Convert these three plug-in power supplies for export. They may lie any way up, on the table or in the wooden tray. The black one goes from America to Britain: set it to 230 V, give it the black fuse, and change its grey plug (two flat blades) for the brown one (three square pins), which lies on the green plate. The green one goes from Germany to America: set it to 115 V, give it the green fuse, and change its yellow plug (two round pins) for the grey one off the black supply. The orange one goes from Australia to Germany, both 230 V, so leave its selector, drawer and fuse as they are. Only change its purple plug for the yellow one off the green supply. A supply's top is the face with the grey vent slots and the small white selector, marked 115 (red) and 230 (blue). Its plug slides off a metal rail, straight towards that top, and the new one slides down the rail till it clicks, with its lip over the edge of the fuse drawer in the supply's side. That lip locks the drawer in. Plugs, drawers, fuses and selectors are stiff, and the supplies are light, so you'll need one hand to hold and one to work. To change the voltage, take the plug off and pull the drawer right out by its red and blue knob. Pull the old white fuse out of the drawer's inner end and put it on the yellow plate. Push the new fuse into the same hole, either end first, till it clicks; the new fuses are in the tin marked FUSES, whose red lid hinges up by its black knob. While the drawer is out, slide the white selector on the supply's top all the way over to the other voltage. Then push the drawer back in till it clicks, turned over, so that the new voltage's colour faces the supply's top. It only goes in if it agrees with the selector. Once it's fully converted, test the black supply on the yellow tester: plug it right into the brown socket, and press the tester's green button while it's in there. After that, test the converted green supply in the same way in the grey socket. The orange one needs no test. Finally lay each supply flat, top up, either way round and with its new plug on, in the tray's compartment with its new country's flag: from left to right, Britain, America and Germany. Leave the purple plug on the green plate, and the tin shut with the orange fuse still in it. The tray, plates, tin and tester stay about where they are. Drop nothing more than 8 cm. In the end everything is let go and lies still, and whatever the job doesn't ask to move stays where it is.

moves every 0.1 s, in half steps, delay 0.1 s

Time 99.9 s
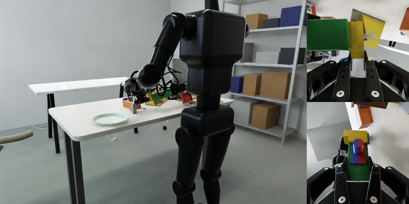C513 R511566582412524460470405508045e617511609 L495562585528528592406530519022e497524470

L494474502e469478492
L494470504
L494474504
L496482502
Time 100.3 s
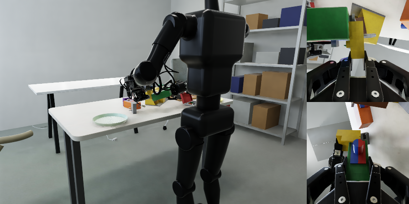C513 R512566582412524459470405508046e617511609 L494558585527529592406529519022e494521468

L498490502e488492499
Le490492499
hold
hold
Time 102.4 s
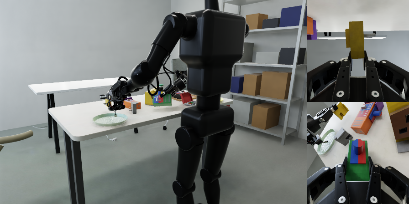C513 R512572581418555484480448417046e613502615 L428569570456528585411500454022e492522472

R495514484568482503490 L496536500
R493516483566482505490 L498532500
R493516483544486503490 L500518500
R495514488522492502490 L500508500
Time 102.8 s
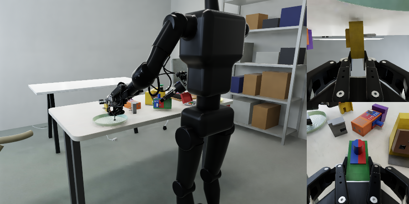C513 R512576580418558503492493401046e604502613 L427576570454527585412499453022e493524477

R496512498510498503490
R496512498e513522489
R496506498e515518493
hold
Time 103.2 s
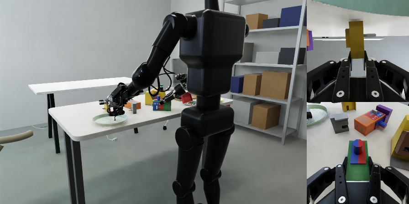C513 R511579578418556505494500400046e602505610 L427576570454528585412499453022e493524478

R502502502
R502502502
R502502502
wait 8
L500500500500500500516
L500500500500500500516
L511488481500500500514
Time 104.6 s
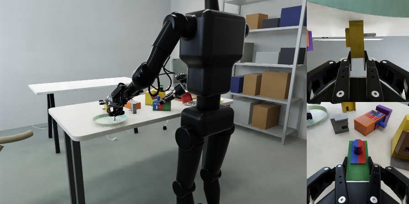C513 R511579578417556505494500400046e603506610 L427576570454528585412499453029e493524477

L521478463
L543472459488510501500
L564468469476520502500
L591466492461534507500
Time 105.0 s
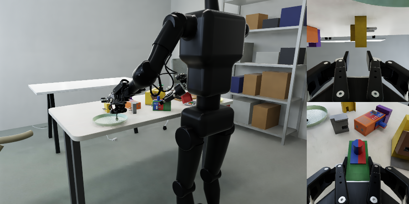C513 R511579578417556505494500400046e603506610 L434572565458532585410497457037e493521468

L606472510449544510500
L611466522447548512500
L608466526447548512500
L608466530449550512500
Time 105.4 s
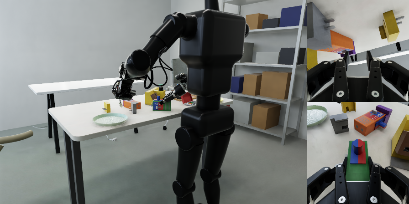C513 R511579578417556505494500400046e603506610 L456568566481562576402482490037e485509461

L608468532449550512500
L608472534449550512500
L596474531447552516500e397308701
L598480525438554522500e452290749
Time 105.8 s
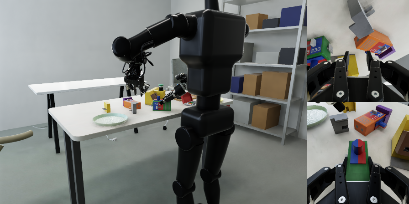C513 R511579578417556505494500400046e603506610 L480565572501584555406482529037e469495480

L603482523430560527500e523264794
L595482523428562531500e589274797
L579478524427564537500e656294782
L542484527445550538500e663354712
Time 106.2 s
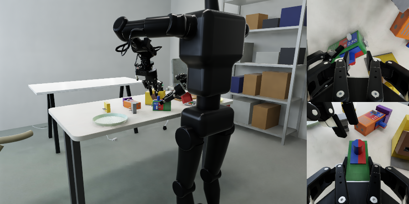C513 R511579578417556505494500400046e603506610 L504566574513597521421498561037e468471515

L522494536470534530500e639428632
L515522519489516513500
L508544501496504502500
L502544496
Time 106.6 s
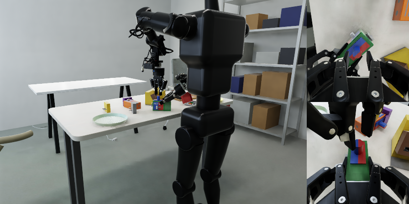C513 R511579578417556505494500400046e603506610 L508568579500600500435500576037e489457542

L502540494e525512520
L502522496e525500516
L498504498
hold
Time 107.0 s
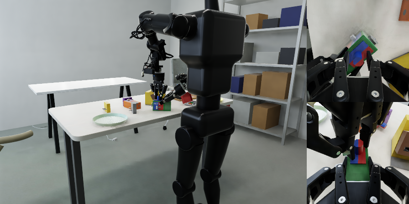C513 R511579578417556505494500400046e603506610 L509574578501600499435501576037e492460544

hold
hold
L500502498500500500462
L500502498500500500462
L500500498500500500476
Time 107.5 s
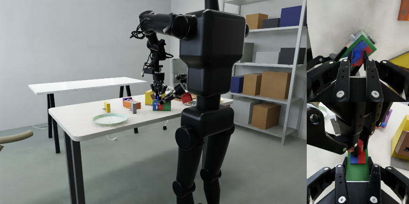C513 R511579578417556505494500400046e603506610 L509574579501600500435501576021e492460544

L500500498500500500482
L500500498500500500482
L500500498500500500482
hold
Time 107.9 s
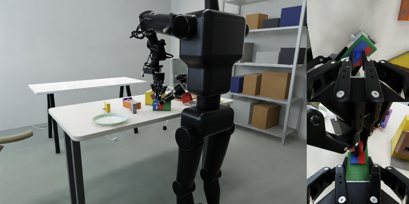C513 R511579578417556505494500400046e603506610 L509574579500600500435500576019e492460544

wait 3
L500490500
L500480500
L500462502
L500450502e518448495
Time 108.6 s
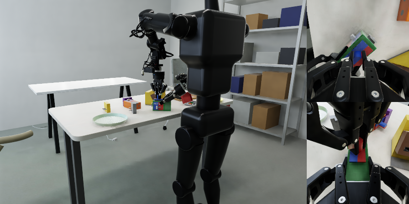C513 R511579578417556505494500400046e603506610 L509571578500600500435500576019e492457543

L500434502e525434492
L498424506
L494442494512494497490
L493464479521486491490
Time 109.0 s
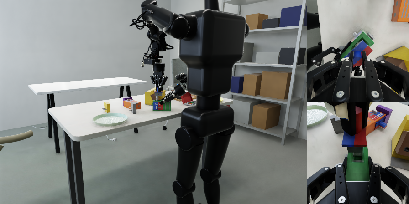C513 R511579578417556504494500400046e603506610 L509559577501600501434500575019e493446540

L490490445535474480490e429470421
L487504429552464474490e401496393
L482522413552458472490
L488534421552456468490
